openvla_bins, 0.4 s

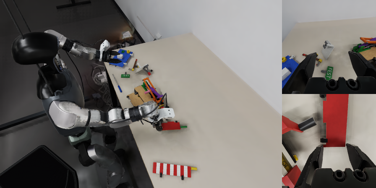R 90 160 863, 31 60 74, 10 75 -65, 43. L -126 -210 989, 93 6 37, 20 76 -62, 63. Camera 792, 0 -64 -77

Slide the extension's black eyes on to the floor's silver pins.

128 128 128 127 128 127 0 128 128 128 128 128 128 194
